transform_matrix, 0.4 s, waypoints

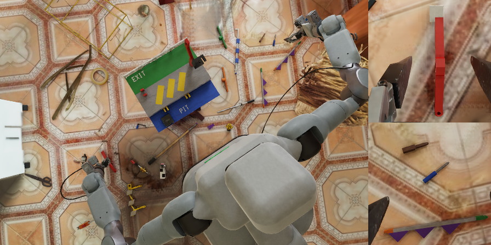R 364 -723 196, 35 1 -94, 14 -99 4, 101. L 365 569 91, 31 0 -95, 1 -100 1, 61. Camera 223 91 1533, 4 -3 -100, -56 -83 0
right matrix: 0.926 0.135 0.353 0.364 0.139 -0.990 0.014 -0.723 0.351 0.037 -0.936 0.196; gripper: 0.101
left matrix: 0.950 0.012 0.311 0.365 0.015 -1.000 -0.005 0.569 0.310 0.009 -0.951 0.091; gripper: 0.061

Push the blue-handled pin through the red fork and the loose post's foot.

right matrix: 0.935 0.121 0.334 0.362 0.132 -0.991 -0.010 -0.735 0.330 0.053 -0.942 0.188
left matrix: 0.951 0.012 0.310 0.365 0.014 -1.000 -0.004 0.569 0.310 0.009 -0.951 0.090; gripper: 0.060
